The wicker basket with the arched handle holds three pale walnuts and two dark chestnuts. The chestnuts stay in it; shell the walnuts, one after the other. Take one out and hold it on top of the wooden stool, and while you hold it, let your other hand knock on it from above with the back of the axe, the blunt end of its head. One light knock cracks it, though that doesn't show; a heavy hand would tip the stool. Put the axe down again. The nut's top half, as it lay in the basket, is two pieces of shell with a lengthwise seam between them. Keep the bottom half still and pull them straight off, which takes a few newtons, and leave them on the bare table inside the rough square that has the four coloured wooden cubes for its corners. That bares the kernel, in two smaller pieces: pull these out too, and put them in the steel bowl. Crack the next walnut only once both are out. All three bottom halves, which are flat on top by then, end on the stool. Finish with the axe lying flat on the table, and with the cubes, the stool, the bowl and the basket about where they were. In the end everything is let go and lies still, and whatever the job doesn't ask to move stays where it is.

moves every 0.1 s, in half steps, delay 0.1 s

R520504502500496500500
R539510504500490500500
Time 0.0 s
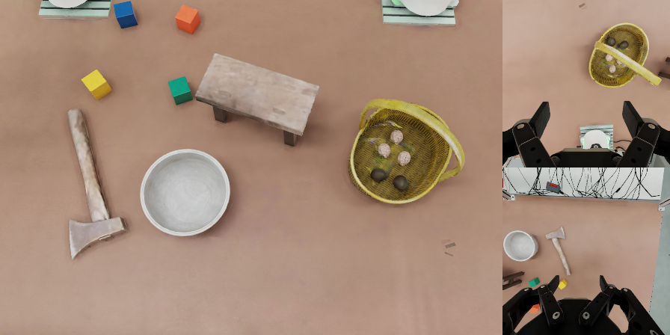C572 R346654332499600497400499503088e359592453 L618650330502600504401501514088e622590447

R589522508500478500500
R631532512499468498500
R665540516496460498500
R679542524496454498500
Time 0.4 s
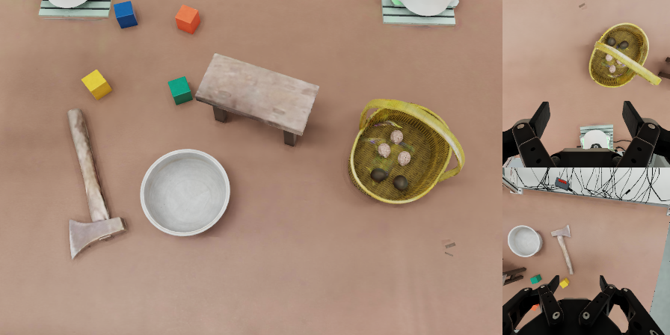C572 R358657331499600498400499494088e360592453 L618650330502600504401501514088e622590447

R682540530496452498500
R680538534496452498500
R676536533495452497500
R673536532495454497500
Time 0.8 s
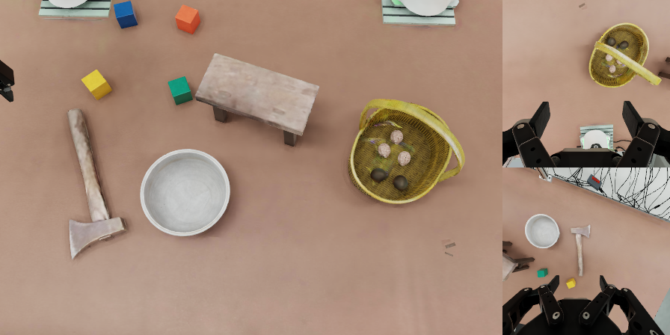C572 R387664334500600497404499470088e364592453 L618650330502600504401501514088e622590447

R672538528495454497500
R674542524496454495500
R677544519497452497500
R678548513497452497500
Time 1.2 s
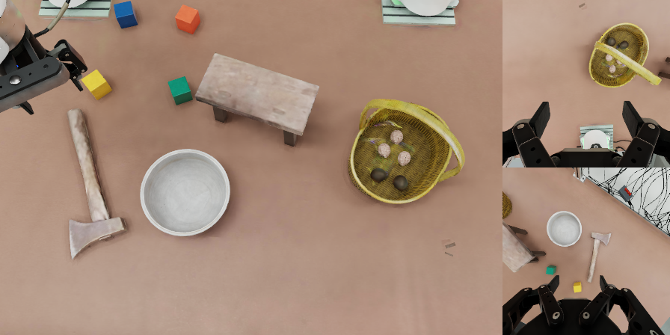C572 R414669338502600496414500449088e369592453 L618650330502600504401501514088e622590447

R674546508497454497500
R669540502497456497500
R636528493497464500500
R602518487497470500500
